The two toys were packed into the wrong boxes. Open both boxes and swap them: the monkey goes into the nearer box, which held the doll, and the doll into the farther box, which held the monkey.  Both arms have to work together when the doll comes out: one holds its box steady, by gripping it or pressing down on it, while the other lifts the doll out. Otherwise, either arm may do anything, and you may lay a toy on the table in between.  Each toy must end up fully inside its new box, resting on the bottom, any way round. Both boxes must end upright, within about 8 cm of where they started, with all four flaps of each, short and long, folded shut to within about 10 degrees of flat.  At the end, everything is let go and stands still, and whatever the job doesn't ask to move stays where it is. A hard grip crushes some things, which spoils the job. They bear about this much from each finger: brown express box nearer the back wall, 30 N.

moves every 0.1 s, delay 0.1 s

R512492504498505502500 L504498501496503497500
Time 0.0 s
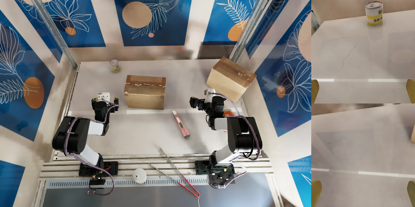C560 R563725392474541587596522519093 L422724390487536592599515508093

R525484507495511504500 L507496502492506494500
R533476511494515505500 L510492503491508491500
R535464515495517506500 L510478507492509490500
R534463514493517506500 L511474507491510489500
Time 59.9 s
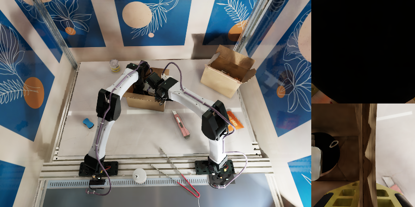C560 R512710386508587549598501482003 L476735402508600502481503402061

L496513503504499502500
L495517502502499503500
L495520501501499504500
L495523501500499504500
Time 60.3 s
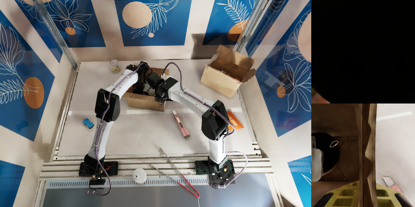C560 R512710386508587549598501482003 L476735402508600504481506402062

L494525500499499504500
L494525500499499504500
L494523500500499504500
L495522500500499504500
L495518499499499503491
L496514497498499503491
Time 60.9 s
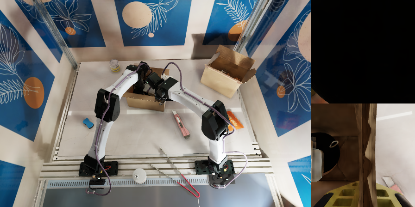C560 R512710386508587549598501482003 L476736402509600505481506402061

L496515496498499503482
L495516494497499503482
L495516494497499503483
L495516494497499503491
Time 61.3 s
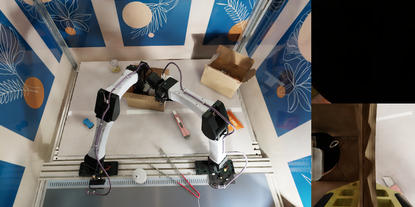C560 R512710386508587549598501482003 L476736403509599506481507402057

L495516494497499503491
L495516494497499503491
L495516494497499503490
L495516494497499503490
L495516494497499503490
L495516494497499503490
L495516494497499503490
L495516494497499503490
L495516494497499503490
L495503490495499502490
L496491487494499501490
L496483485493499501490
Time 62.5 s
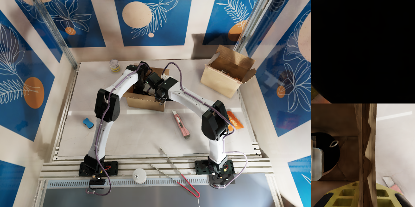C560 R512710386508587549598501482003 L476735403509599505480507402056

L496477485493499500490
L498475496497499500490
L501473507500499500486
L502475508502499500488
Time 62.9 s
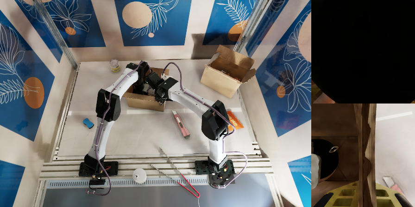C560 R511710386508587549598502482003 L475733399505600497480498402052

L503477509504499498489
L502478508506499498491
L503479511508499497491
L505479512508499497491
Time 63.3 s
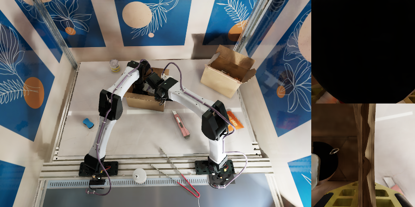C560 R511710386507587549598502482003 L475733398503600492480493402049

L504480513508499496490
L504480513508499497490
L504483512508499497490
L505485510507500497490
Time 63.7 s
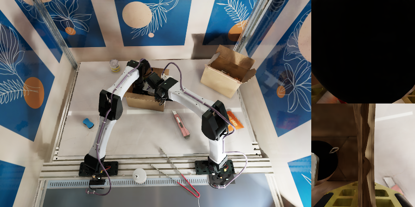C560 R511710386507587549598502482003 L475731399504600493480494402048

L503488508506500498490
L503488508506500498490
L503488508506499498490
L502488507506499498490
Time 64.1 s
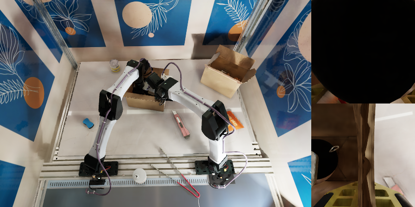C560 R511710386507587549598502482003 L475731399504600494480495402048

L502490506505500498490
L500494503
hold
L498508497
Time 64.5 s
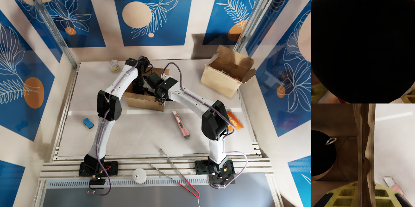C560 R511710386507587549598502482003 L476726402507600501480502402048

L498508497497500502490
L499505498
L500504499
L500504499
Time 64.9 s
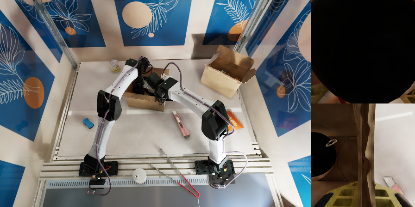C560 R511710386507587549598502482003 L476727401507600500480501402047

L500504499
L499504499
L499506497
L498508497497500501490
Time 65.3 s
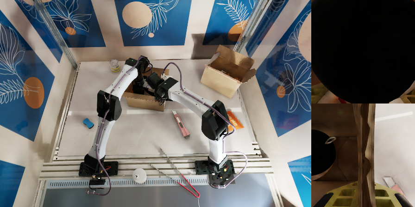C560 R511710386507587549598502482003 L476725402507600502480503402047

L498510496497500501490
L499509497
L500507497
L499506497
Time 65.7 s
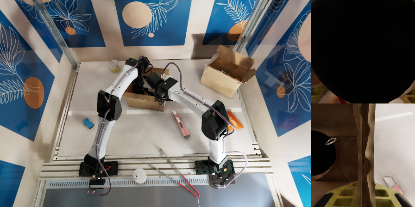C560 R511710386507587549598502482003 L476726402507600501480502402047

L499505498
L500503499
hold
hold
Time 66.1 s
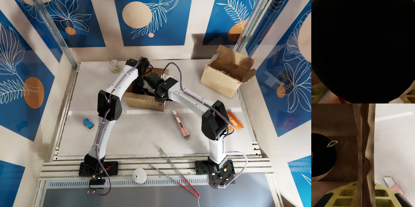C560 R511710386507587549598502482003 L476728401506600499480500402047

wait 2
L501510500499500500490
L503522499498500500504
L502529497496500501500
L503530498497500500490
L504517501
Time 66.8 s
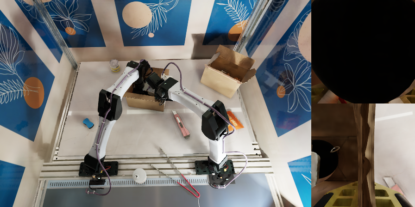C560 R511710386507587549598502482003 L475733399504600495480496402047

L503512501500499498490
L503518502500499499514
L502524503499499500507
L502525503
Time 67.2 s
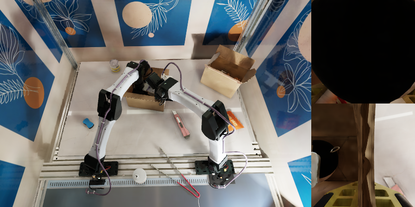C560 R511710386507587549598502482003 L475733399504600495481496402053

L502525503499501501510
L502528504499501502512
L502528503499501502507
L500526500498501502500
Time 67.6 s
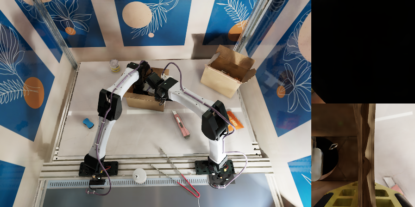C560 R511710386507587549598502482003 L475735401505600497482498402066

L500525500498501502500
L500522500
L500519500
L500518500499501502491
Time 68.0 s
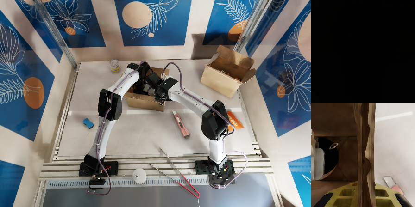C560 R511710386507587549598502482003 L475736401505600496482497402067

L500518500499501502491
L500517498498501501482
L500516495496501501482
L500516495496501501482
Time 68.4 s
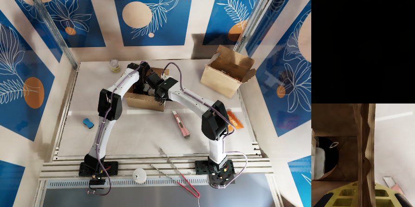C560 R511710386507587549598502482003 L475737401505600497482498402061

L500516495496501501491
L500516495496501501491
L500516495496501501491
L500516495496501501490
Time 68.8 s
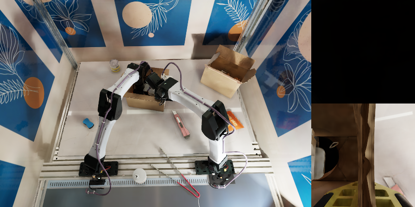C560 R511710386507587549598502482003 L475736401505600497482498402061

L500516495496501501490
L499516495496501501490
L500516495496501501490
L500516495496501501490
L500516495496501501490
L499516495496501501490
L499516495496501501490
L500516495496501501490
L498499493496502499490
L496482492496502496490
L496472492497502495490
L496462492498502494490
L497453496501502492490
L498444500504503491490
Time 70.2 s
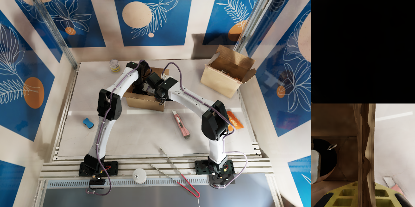C560 R511710386507587549598502482003 L474734399507600493482494402058

L499434502508503489490
L499425503512503487490
L499418505516504485490
L500429504515504487490
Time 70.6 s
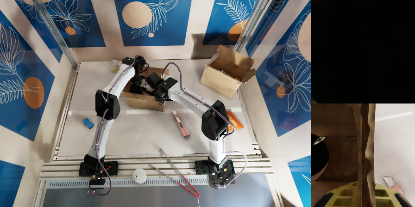C560 R511710386507587549598502482003 L474724400513599496482498402057

L500426507518504486490
L498426506518505484490
L497422504518506480490
L496412505521507477490
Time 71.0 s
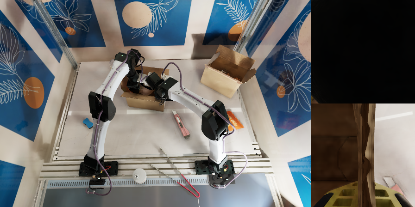C560 R511710386507587549598502482003 L474710401524597504481509402056

L496428505519506482490
L496424506521506482490
L497430507520506482490
L498430507520506480490
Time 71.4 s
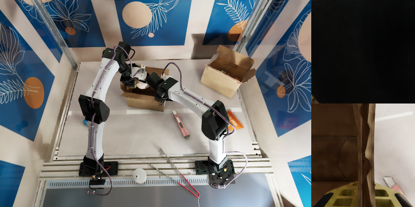C560 R511710386507587549598502482003 L471696402538592512481520404056

L500438505518506483490
L504445503517505487490
L507453502516505490490
L508458501515505492490
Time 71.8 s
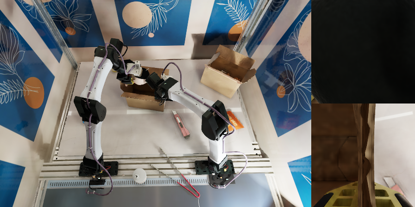C560 R511710386507587549598502482003 L469689403547587515483525405056

L507459502515504493490
L506460501514504493490
L505463501513503494490
L503473501510502496490
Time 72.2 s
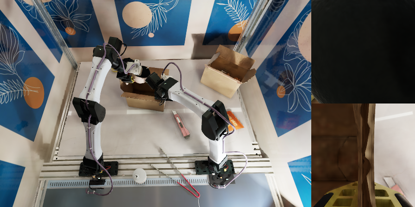C560 R511710386507587549598502482003 L470684403551584519482532407055

L502486502506501498490
L500498503
L500505503
L500506503
